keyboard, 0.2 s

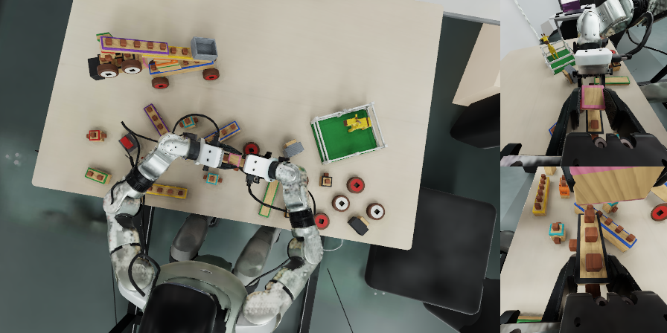R -15 865 71, -76 60 23, 24 -7 97, 31. L -34 778 72, 89 42 -16, -24 14 -96, 31. Camera 935, 0 100 7, 100 0 0

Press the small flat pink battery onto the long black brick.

R> r2 j1 x31 L> x31
